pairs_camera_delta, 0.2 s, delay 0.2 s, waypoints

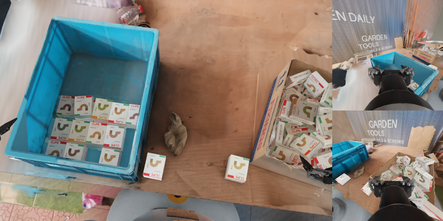R 462 129 922, -22 -51 83, 97 -24 11, 102. L -460 -9 850, 59 -56 58, 77 61 -20, 102. Camera 1177, 0 -34 -94

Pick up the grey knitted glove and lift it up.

R: position x=-22 y=-18 z=-1 rotation rx=+1.7 ry=-0.4 rz=-0.9 | L: position x=+23 y=-7 z=+11 rotation rx=-2.0 ry=-1.9 rz=+4.0
